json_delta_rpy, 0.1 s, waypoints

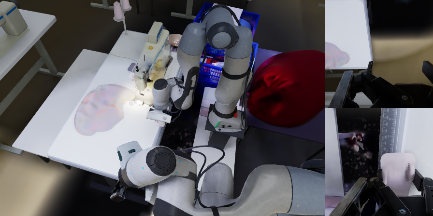R 348 -167 9, 0 0 -100, 100 7 0, 55. L 349 335 394, 46 -1 -89, 1 100 0, 88. Camera 136 519 1184, 16 -55 -82, -96 -28 0

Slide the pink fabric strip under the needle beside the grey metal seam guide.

{"right": {"position": {"x": -0.9, "y": 0.3, "z": 17.4}, "rotation": {"roll": -0.3, "pitch": -0.3, "yaw": 1.1}, "grip": 0.45}}
